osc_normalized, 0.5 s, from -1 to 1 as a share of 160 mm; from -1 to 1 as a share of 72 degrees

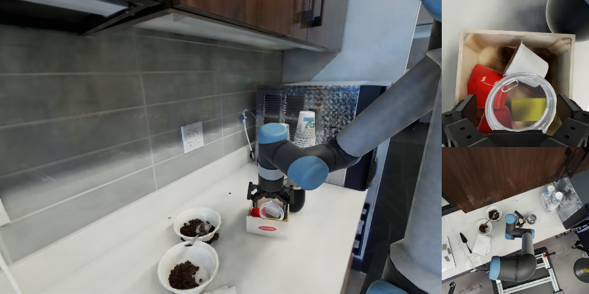R 426 -60 74, 13 -23 -96, -86 -50 0, 85. Camera 106 484 498, 67 -67 -32, -72 -69 -4

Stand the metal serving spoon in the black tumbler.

[0.055, 0.215, 0.244, 0.001, 0.008, 0.006, -0.72]
